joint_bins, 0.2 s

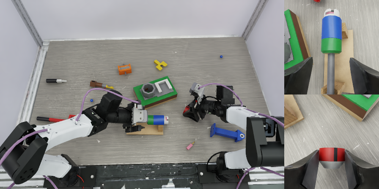R joints 0 80 27 1 -51 -39, 270 -189 47, 39 77 -50, 86 -50 -9, 42. L joints -44 76 34 8 33 41, 206 9 105, 12 -87 -47, -95 4 -30, 64. Camera -182 16 959, 51 -1 -86, -3 -100 -1

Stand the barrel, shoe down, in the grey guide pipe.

130 110 137 102 126 116 90 128 128 128 128 128 128 186
